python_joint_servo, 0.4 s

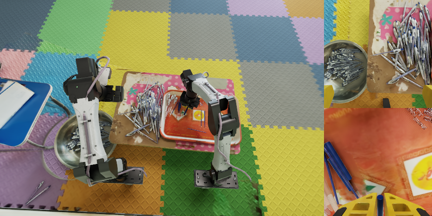R joints 20 120 92 -63 0 43, 369 -95 52, -1 0 -100, -40 -92 0, 6. L joints 13 76 98 -84 7 12, 273 274 317, 48 -1 -88, -1 -100 1, 94. Camera -132 35 984, 46 1 -89, 4 -100 1
right.servo_j([0.343, 2.093, 1.604, -1.097, 0.002, 0.756])
right.gripper.move(0.006)
left.servo_j([0.233, 1.333, 1.706, -1.460, 0.131, 0.216])
left.gripper.move(0.094)

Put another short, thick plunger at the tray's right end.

right.servo_j([0.323, 2.048, 1.567, -1.107, 0.002, 0.733])
right.gripper.move(0.000)
